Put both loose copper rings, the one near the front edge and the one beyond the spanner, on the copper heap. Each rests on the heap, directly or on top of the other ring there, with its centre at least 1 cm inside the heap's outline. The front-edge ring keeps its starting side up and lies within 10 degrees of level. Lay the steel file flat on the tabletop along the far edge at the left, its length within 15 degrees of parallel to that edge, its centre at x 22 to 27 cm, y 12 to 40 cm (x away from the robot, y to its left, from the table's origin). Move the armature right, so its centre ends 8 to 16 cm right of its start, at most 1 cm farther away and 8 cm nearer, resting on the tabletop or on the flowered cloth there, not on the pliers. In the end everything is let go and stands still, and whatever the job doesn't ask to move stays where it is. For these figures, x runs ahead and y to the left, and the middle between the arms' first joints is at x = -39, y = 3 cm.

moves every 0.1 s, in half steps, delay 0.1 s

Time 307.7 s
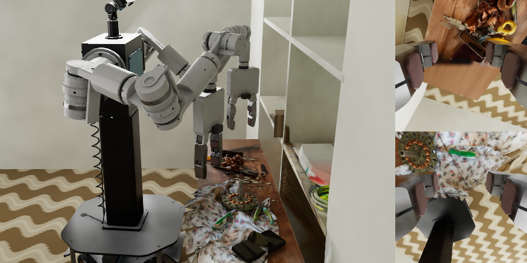C521 R508672608500600499449500414101e475599543 L551686765500600499408500460101e507639790

hold
hold
hold
hold
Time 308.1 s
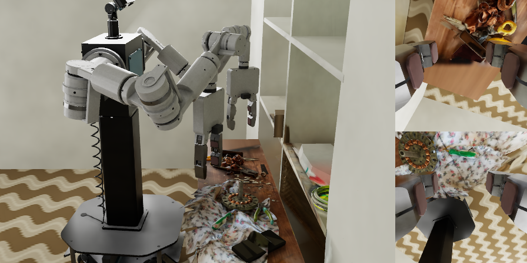C521 R508672608500600499449500414101e475599543 L551686765500600499408500460101e507639790

hold
hold
hold
hold
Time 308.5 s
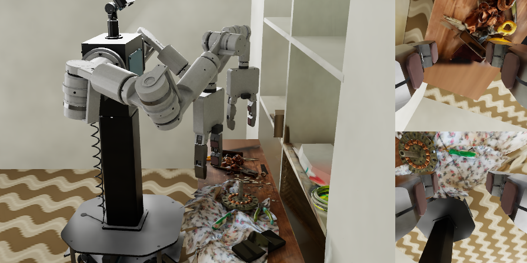C521 R508672608500600499449500414101e475599543 L551686765500600499408500460101e507639790

hold
hold
hold
hold
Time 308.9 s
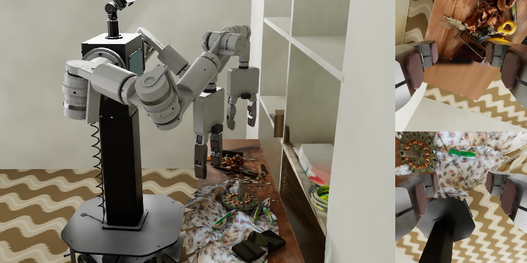C521 R508672608500600499449500414101e475599543 L551686765500600499408500460101e507639790

done
